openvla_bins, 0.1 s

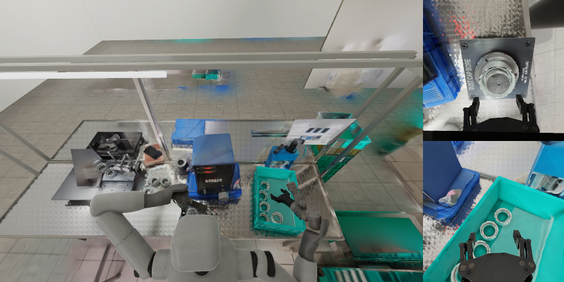R 407 323 991, -30 -19 94, 93 -30 23, 72. L -154 435 988, 2 66 75, -21 74 -64, 71. Camera 1168, -2 -66 -75

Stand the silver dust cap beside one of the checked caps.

128 128 128 128 128 128 255 128 128 128 128 128 128 255
